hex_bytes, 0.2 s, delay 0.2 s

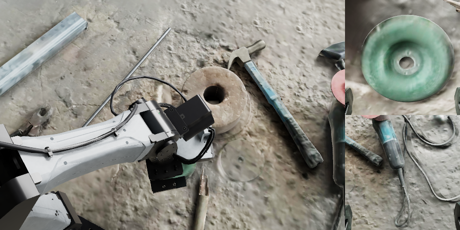R 352 509 72, 20 89 41, 88 2 -47, 98. L -16 768 190, 5 100 5, 20 4 -98, 98. Camera 804, 0 93 35, 100 0 0

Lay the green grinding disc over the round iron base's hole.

8008008008008008000008837F97FC8008137FE000
